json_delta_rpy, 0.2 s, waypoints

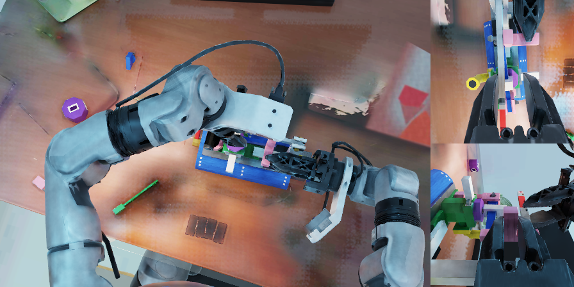R 281 -40 131, 0 100 -1, 2 1 100, 14. L 302 12 160, 0 -46 -89, -100 0 0, 25. Camera 97 3 961, 22 6 -97, 26 -96 0

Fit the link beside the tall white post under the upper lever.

{"right": {"position": {"x": 0.7, "y": -1.0, "z": 0.3}, "rotation": {"roll": -0.1, "pitch": 0.1, "yaw": 2.2}, "grip": 0.00}, "left": {"position": {"x": 0.4, "y": 0.0, "z": 0.0}, "rotation": {"roll": 0.0, "pitch": -0.1, "yaw": 0.1}, "grip": 0.31}}
